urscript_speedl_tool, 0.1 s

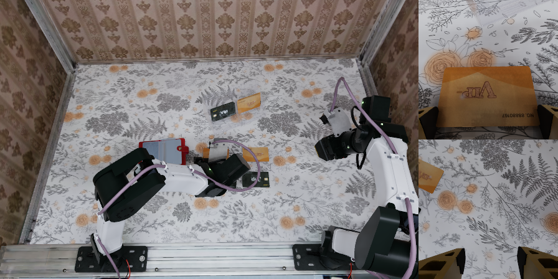R 314 803 442, -25 87 42, 90 5 43, 45. L -9 929 460, -2 66 75, 100 6 -3, 84. Camera 947, -3 86 50, 100 3 0

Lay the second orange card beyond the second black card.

speedl(in_tool([0.003, 0.004, -0.005, -0.02, 0.04, 0.00]), a=5) # right
rq_move(130) # right
speedl(in_tool([0.000, 0.000, 0.000, 0.00, 0.00, 0.00]), a=5) # left
rq_move(56) # left
